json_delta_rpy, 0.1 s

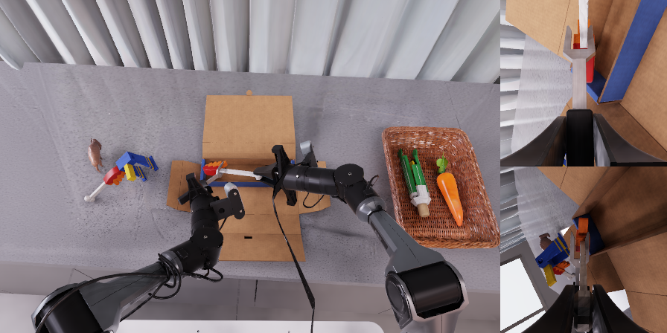R 394 -29 112, 33 83 -45, -46 -28 -84, 11. L 371 111 82, 84 17 -51, -45 -29 -84, 18. Camera -3 -10 854, 49 0 -87, 1 -100 0

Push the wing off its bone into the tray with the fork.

{"right": {"position": {"x": -2.5, "y": -5.5, "z": 2.4}, "grip": 0.00}, "left": {"position": {"x": 0.0, "y": -0.9, "z": 0.5}, "rotation": {"roll": 0.0, "pitch": 0.0, "yaw": -0.2}, "grip": 0.00}}
